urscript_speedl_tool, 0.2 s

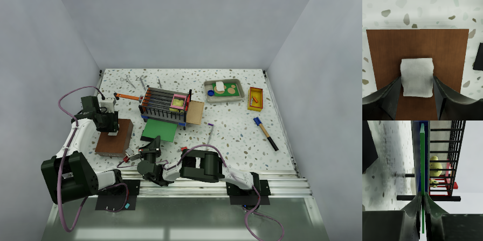R -115 774 334, -6 4 100, 1 -100 4, 4. L -348 771 385, 4 88 47, 100 -1 -6, 46. Camera 860, 0 87 49, 100 0 0

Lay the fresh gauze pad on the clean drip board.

speedl(in_tool([0.000, 0.000, 0.000, 0.00, 0.00, 0.00]), a=5) # right
rq_move(255) # right
speedl(in_tool([0.058, 0.056, -0.098, -0.03, 0.02, 0.06]), a=5) # left
rq_move(152) # left
